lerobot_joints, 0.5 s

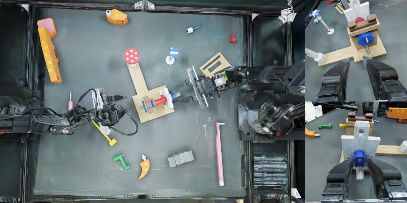R joints -42 16 59 -67 -68 11, 71 -110 72, -35 90 -28, 93 38 5, 23. L joints -6 1 52 -54 -29 51, 46 58 91, 30 -79 -54, -95 -20 -23, 26. Camera 10 10 846, 5 -6 -100, 1 -100 6
{"right_j1.pos": -42.1, "right_j2.pos": 16.3, "right_j3.pos": 58.7, "right_j4.pos": -66.8, "right_j5.pos": -68.4, "right_j6.pos": 10.9, "right_grip.pos": 37, "left_j1.pos": -5.8, "left_j2.pos": 0.8, "left_j3.pos": 51.6, "left_j4.pos": -53.9, "left_j5.pos": -29.0, "left_j6.pos": 50.8, "left_grip.pos": 41}

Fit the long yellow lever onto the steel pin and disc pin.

{"right_j1.pos": -42.1, "right_j2.pos": 16.3, "right_j3.pos": 58.7, "right_j4.pos": -66.8, "right_j5.pos": -68.4, "right_j6.pos": 10.9, "right_grip.pos": 0, "left_j1.pos": 10.9, "left_j2.pos": -3.7, "left_j3.pos": 53.5, "left_j4.pos": -50.9, "left_j5.pos": -1.7, "left_j6.pos": 71.7, "left_grip.pos": 41}
